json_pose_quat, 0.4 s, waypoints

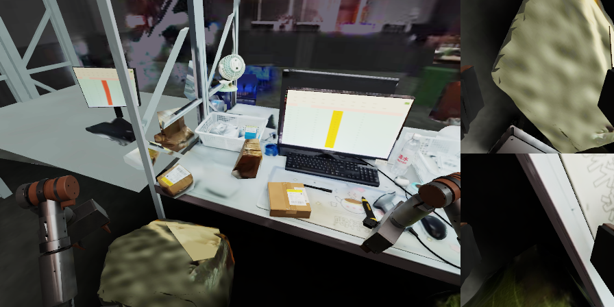R 578 -448 100, 28 1 -96, 62 -77 17, 72. L 587 443 108, 31 -1 -95, 61 -76 21, 72. Base. Camera 146 1 721, 83 0 -55, 0 -100 -1
{"right": {"position": [0.578, -0.448, 0.100], "rotation": [0.045, 0.931, 0.337, 0.132], "gripper": 0.072}, "left": {"position": [0.587, 0.443, 0.108], "rotation": [0.060, 0.928, 0.338, 0.146], "gripper": 0.072}, "base": [0.000, 0.000, 0.000]}

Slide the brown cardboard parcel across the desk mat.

{"right": {"rotation": [0.044, 0.931, 0.337, 0.131]}, "base": [0.020, -0.003, 0.031]}
